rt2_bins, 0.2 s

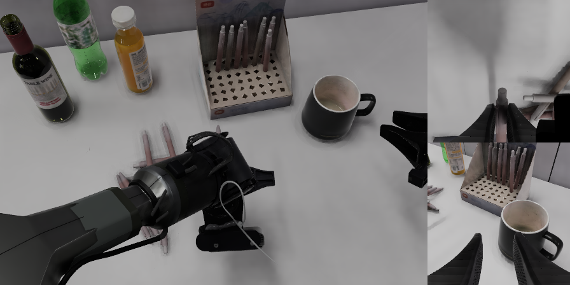R 306 -266 170, 74 57 -36, 61 -79 0, 25. L 280 -10 90, 33 -7 -94, 10 99 -4, 10. Camera 13 38 697, 49 -7 -87, -13 -99 0

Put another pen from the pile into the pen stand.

0 128 128 128 128 128 128 191 128 128 128 128 128 128 255
